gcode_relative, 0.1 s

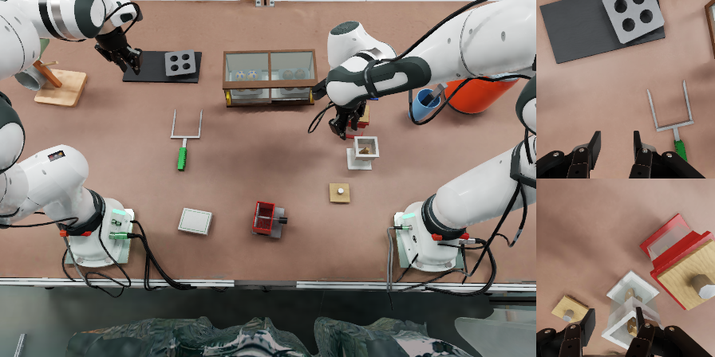R 271 -275 133, -27 -23 -93, 66 -75 -1, 50. L 427 415 241, 0 0 -100, -25 -97 0, 41. Camera -234 -27 1034, 36 1 -93, 1 -100 -1

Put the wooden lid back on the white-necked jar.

T1 G91 G1 X-8.2 Y2.6 Z-2.0 A0.0 B0.0 C0.0 S50.0
T2 G91 G1 X0.0 Y0.0 Z0.0 A0.0 B0.0 C0.0 S39.9
